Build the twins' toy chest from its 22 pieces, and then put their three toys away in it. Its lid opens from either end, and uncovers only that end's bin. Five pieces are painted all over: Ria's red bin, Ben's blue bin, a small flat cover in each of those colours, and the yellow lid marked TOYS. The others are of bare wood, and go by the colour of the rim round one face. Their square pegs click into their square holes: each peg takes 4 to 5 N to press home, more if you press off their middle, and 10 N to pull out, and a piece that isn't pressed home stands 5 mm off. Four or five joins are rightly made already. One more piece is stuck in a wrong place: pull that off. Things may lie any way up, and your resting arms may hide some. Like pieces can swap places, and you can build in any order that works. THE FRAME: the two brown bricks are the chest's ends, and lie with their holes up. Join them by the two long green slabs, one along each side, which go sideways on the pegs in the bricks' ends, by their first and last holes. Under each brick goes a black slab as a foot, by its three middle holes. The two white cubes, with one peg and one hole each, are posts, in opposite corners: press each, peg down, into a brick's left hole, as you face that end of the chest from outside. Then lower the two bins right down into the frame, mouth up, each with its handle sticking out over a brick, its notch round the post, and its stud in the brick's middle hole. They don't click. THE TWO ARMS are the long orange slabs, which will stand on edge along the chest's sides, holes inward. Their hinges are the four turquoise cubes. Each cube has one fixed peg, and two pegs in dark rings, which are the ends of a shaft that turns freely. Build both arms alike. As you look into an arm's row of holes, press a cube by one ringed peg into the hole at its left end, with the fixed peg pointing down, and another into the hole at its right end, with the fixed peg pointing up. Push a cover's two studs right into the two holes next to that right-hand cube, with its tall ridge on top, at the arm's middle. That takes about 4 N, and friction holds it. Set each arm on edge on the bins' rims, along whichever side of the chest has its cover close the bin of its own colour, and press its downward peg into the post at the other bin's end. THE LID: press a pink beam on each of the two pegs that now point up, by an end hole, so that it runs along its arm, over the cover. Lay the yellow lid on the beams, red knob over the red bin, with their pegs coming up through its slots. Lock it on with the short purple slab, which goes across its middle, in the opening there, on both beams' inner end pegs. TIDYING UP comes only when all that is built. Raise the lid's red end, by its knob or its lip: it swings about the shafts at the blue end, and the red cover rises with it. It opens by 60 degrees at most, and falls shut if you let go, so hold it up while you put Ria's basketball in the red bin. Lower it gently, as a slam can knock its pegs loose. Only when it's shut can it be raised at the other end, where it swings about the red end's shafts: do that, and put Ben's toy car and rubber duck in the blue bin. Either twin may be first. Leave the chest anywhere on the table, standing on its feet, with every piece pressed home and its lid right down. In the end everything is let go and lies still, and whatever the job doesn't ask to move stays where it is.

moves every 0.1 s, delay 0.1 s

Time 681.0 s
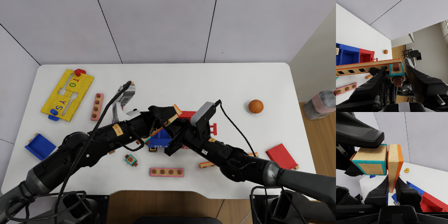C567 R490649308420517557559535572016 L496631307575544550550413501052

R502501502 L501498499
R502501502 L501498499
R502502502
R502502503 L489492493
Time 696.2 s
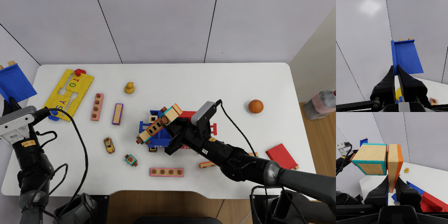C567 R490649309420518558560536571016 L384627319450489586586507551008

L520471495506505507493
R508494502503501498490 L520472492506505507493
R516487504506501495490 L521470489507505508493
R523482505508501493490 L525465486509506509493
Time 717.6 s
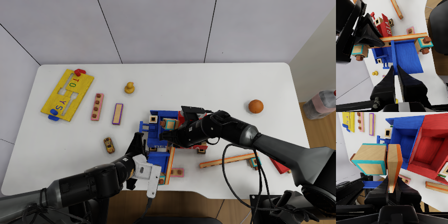C567 R496679296447585501584553510016 L477671289527585545481551416008

R489485502500503506490 L513494496498501493493
R488485502500503506490 L513494496498501493493
R491488501500502505490 L510495496498500495493
R493491500500501504490 L508496497499500496493
R494493499500501503490 L506497497499500497493
R494492499500501503490 L506497497498500497493
R496494498499501502490 L503498498498500498493
R497496498499500501490 L501499498499500499493
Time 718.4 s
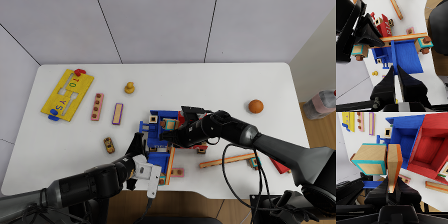C567 R496679296447585500584553510016 L477671289527585545481551416008

R499498497499499500490 L499499498499500500493
R500500496 L498501498499499502493
R500500496 L498501498
R500499496 L498500498
R500499497 L498500499
R499499497 L498500499
R499499497 L498500499
R500499497 L498501499
R500499497 L498501499
R499499497 L498500499
R499499497 L498500499
R499499497 L497500499
R499499497 L498501499
R499499497 L498501499
R500499497 L498500499
R500499497 L498500499
R500499498 L498501499
R500499498 L498500499
R500499498 L498500499
R500499498 L497501499
R500499498 L498500499
R500499498 L498501499
R500499498 L498501499
R500499498 L498500499
L498500499
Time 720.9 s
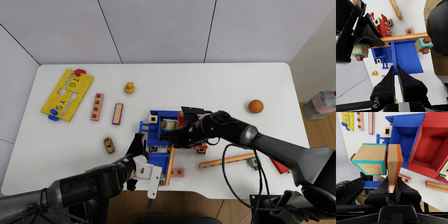C567 R496679295447585500584553510016 L477671288526586545481550416008

L498500499
L497500500
L497500500499499501523
L498501500499499500523
L498500500499499500516
R502502502 L498500500
R502502503 L497501500
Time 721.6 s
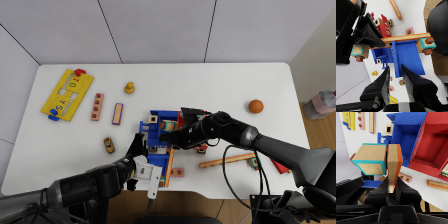C567 R495678294446584499584554510016 L478671288526586545481550416030

R502502503 L498501500
R502502503 L498501499
R503502503498504499490 L495492495
R505502504495509499490 L492482491
R506502506492515500490 L489473487
R508503507490518500490 L488467484
R509503508489520500490 L491476489
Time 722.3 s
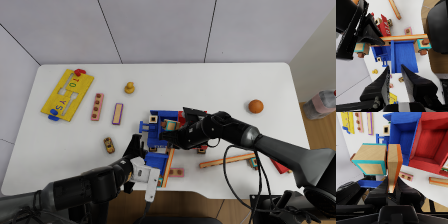C567 R495678294446584499584554499016 L476666286525586545480550415030

R510503508488521500490 L494486494
R510503508488521501490 L496493497
R509503508488521501490 L498495498
R509503507488521501490 L499495498
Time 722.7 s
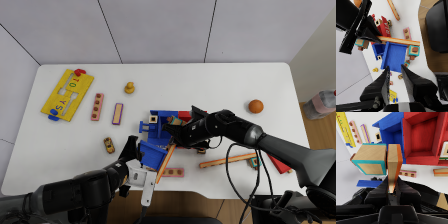C567 R496676296444583501580554473016 L474663284524586544480549415030

R509503508489522501490 L499495498
R510503508489522501490 L499495498
R510503509489522501490 L499495499
R509503510489522501490 L499495499
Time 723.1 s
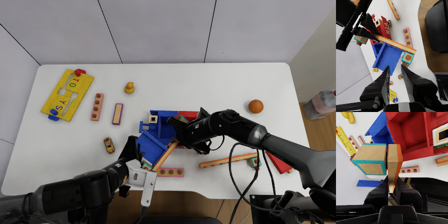C567 R497675297443582502570549448016 L474662284524586544480549415030

R509503511489522501490 L499495499
R509504511489522501490 L499495499
R510505510489522501490 L499495499
R510506509489522501490 L499496499
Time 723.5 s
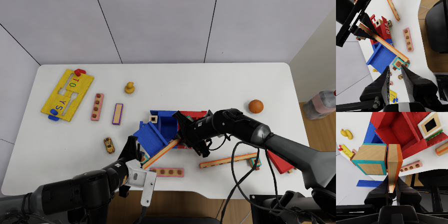C567 R498674298443582504555542428016 L474662284525586544481549415030

R510506509489522501490 L499497499
R510507509489522501490
R511508509488522501490
R511510508488521500490
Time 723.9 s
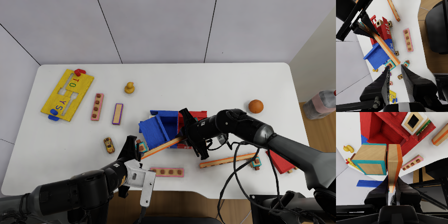C567 R500675300443582505537531412016 L474661283525586544481549415030

R512512507488521500490
R512513506488521499490
R513515505487521499490
R512515504488519499490
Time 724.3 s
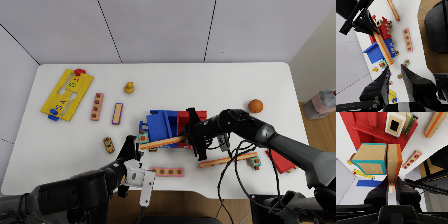C567 R502677301444583505516517403016 L474661283525586544481549415030

R511515504490517499490
R509513504493513498490
R508513504495509498490
R508514505497507498490
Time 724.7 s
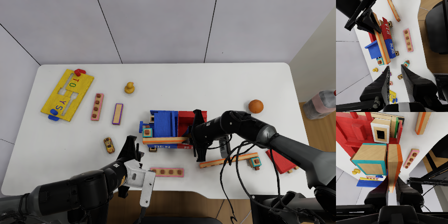C567 R504679301445583505500506400016 L474661283525586544481549415030

R508516505497506498490
R507517504497505498490
R506515504498504497490
R505512504499503497490
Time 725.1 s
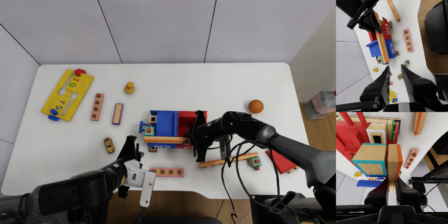C567 R504680301445583505495503400016 L474661283525586544481549415030

R505510505500502497490
R506510505
R506510505
R506510505
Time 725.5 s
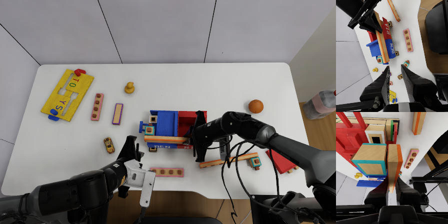C567 R505681301445584505494502400016 L474661283525586544481549415030

R506510505
R506510505
R504509503
R503506502
R502503501
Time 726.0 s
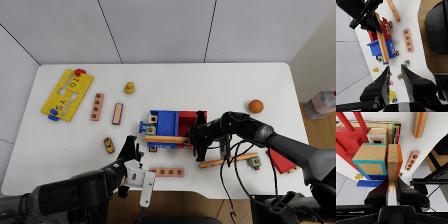C567 R505683302447585506493502400016 L474661283525586544481549415030

R502501501
R501501500
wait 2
R500502501
R498502503500499500490
R498504503
R498505503
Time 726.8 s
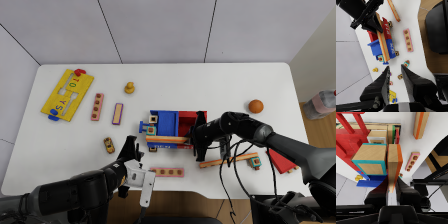C567 R506684302448585505493502400016 L474661283525586544481549415030

R498504503
R498504503
R499503502
R499502500
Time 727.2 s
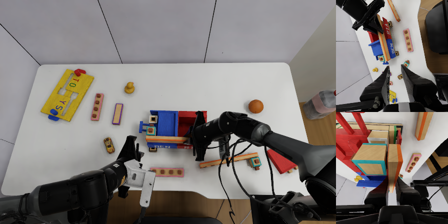C567 R505685303448585505494502400016 L474661283525586544481549415030

hold
hold
hold
hold
R499499500
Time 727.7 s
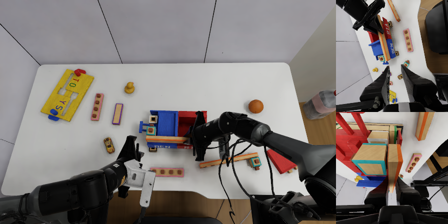C567 R505686303447585505494502400016 L474661283525586544481549415030

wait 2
R499500500
R499501500
R499501500
R500502500
R500502500
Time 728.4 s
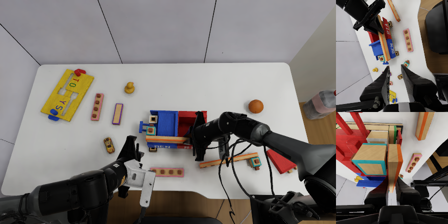C567 R505686303447585505493502400016 L474661283525586544481549415030

R500502500
R500503500
R500503501
R500503500
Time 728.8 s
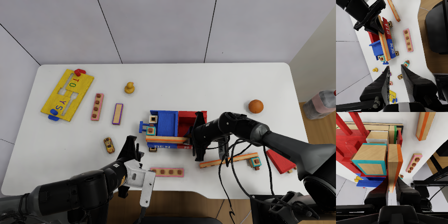C567 R505687303447585505493502400016 L474661283525586544481549415030

R500502500
hold
hold
hold
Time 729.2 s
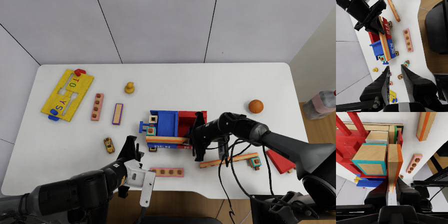C567 R505687303447585505494502400016 L474661283525586544481549415030

hold
R502508496497499499490
R504516491495499498490
R506520487493499497490
R508524484491499496490
R509526482490499495490
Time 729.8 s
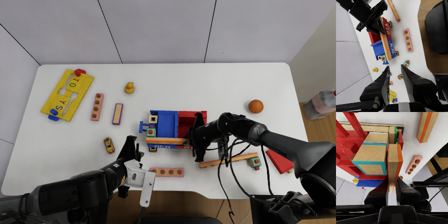C567 R505689303447585504495502400016 L474661283525586544481549415030

R511529479489499494490
R511530479488499494490
R511530479488499493490
R511527480489499494490
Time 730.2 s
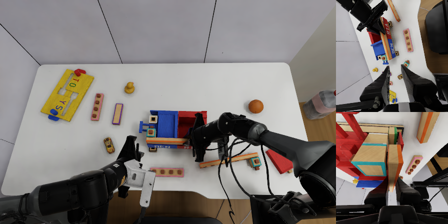C567 R505689303447585504495501400016 L474661283525586544482549415030

R510526480490499494490
R509521483492499495490
R507517487493499496490
R506513490495500496490
R505511492496500497490
R504509493497500497490
R503505496498500498490
R501501499500500499490
R500496501501500500490
R500497501
R500498500
R500498500
R500498500
R500498500
R500498500
R500498500
R500498500
R500498500
hold
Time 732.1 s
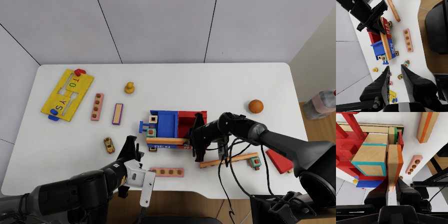C567 R505689303447585504494501400016 L474661283525586544482549415030

hold
hold
hold
R500499501500500500526
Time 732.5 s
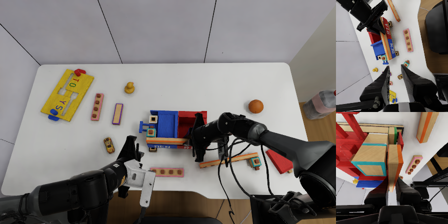C567 R505689303447585504494501400016 L474661283525586544482549415030

R500499501500500500526
R500499501500500501520
hold
hold
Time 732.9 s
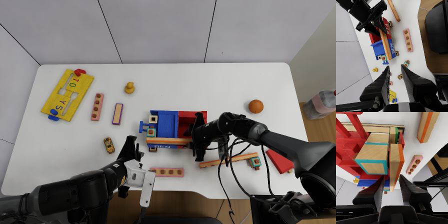C567 R505689303447585505494502400040 L474661283525586544482549415030

hold
hold
hold
R499501499
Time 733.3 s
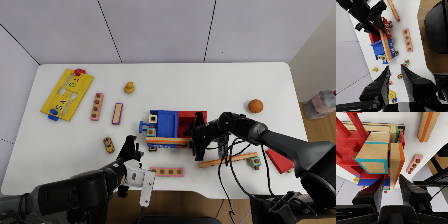C567 R505688303447584505494502400040 L474661283525586544482549415030

R500502498
R500502498
R500502499
R500502498
R500502498
R500502498
R501502499
R501502499
R501502499
R500502499
R500502498
R500502499
R501502499
R501502499
R500502499
R500502499
R500502499
R500502499
R500502498
R501502499
R501501499
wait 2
R508489499 L498505502497496501526
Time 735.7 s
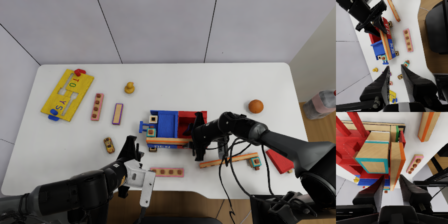C567 R505688303446584505494502400040 L474661283525586544482549415030

R517476499500500500500 L496509503494492501526
R516476498 L497509503495492501513
R518473503506497501500 L496511504493489501500
R520470509512496502500 L495513505492486501500
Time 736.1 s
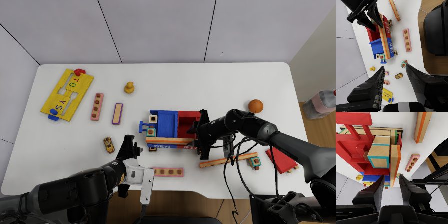C567 R509683303446584506494503400040 L473662283524588542487546412055

R520469511513496503500 L495514505492486501500
R523469510516494502500 L494515504491484501500
R525469508518494502500 L493517505490482501500
R519478505515495501500 L495513504492486500500
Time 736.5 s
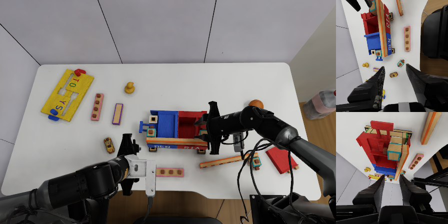C567 R515672308442580517496518402040 L471666285516591537501538407055

R525487502515494499500 L495513504492485500500
R533493500516493497500 L494515505491483500500
R534508494511493496500 L494515505490482500500
R528522489504493495500 L495514505491483499500
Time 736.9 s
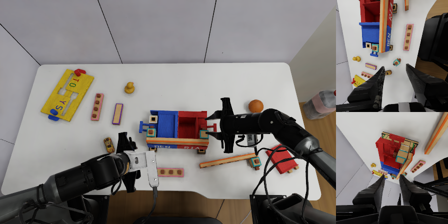C567 R525668310441576527502535406040 L469670286510594531518529406055

R523532485498494494500 L496512504492484499500
R515523489498495496500 L498509503495489499500
R511526486494496497500 L499509504495490499500
R510531483491497497500 L498509504494489499500
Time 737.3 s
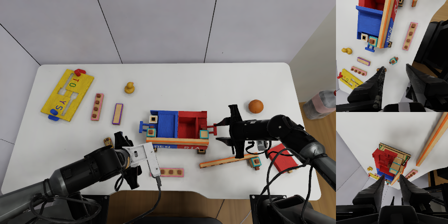C567 R532676306444579525509536407040 L467673286507597525533521408055

R512538478488497496500 L497511505493486499500
R509528483490497497500 L499508504495490499500
R507527481489497498500 L499508504495489499500
R507529477487498498500 L499508504495488499500
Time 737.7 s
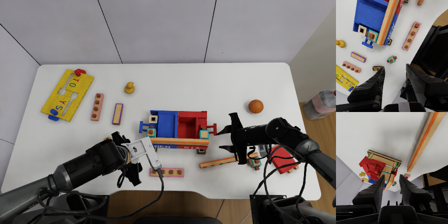C567 R536686302447583516512526404040 L465676287505598520545515412055

R509535470485498498500 L498510504494486499500
R506525477489498499500 L499508504496490499500
R505523476488498499500 L498508504495488499500
R506525473486498499500 L497510505494484499500
